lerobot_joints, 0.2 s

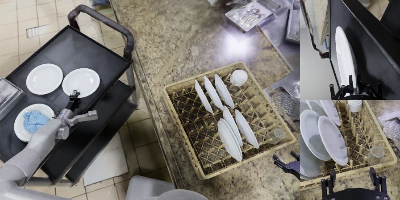R joints -28 41 59 -119 17 56 68, 357 -425 216, 75 33 -58, 39 -92 -1, 71. L joints -101 86 141 -87 -7 3 17, 488 558 80, 91 11 -41, -40 -6 -91, 8. Camera 121 80 1026, 41 9 -91, 22 -98 0
{"right_j1.pos": -27.6, "right_j2.pos": 41.1, "right_j3.pos": 58.5, "right_j4.pos": -118.9, "right_j5.pos": 17.4, "right_j6.pos": 55.9, "right_j7.pos": 68.3, "right_grip.pos": 100, "left_j1.pos": -100.5, "left_j2.pos": 86.0, "left_j3.pos": 141.3, "left_j4.pos": -86.9, "left_j5.pos": -7.3, "left_j6.pos": 2.5, "left_j7.pos": 16.8, "left_grip.pos": 11}

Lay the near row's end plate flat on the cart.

{"right_j1.pos": -27.6, "right_j2.pos": 41.1, "right_j3.pos": 58.5, "right_j4.pos": -118.9, "right_j5.pos": 17.4, "right_j6.pos": 55.9, "right_j7.pos": 68.3, "right_grip.pos": 100, "left_j1.pos": -93.9, "left_j2.pos": 85.4, "left_j3.pos": 135.4, "left_j4.pos": -86.0, "left_j5.pos": -7.6, "left_j6.pos": 2.4, "left_j7.pos": 17.4, "left_grip.pos": 0}
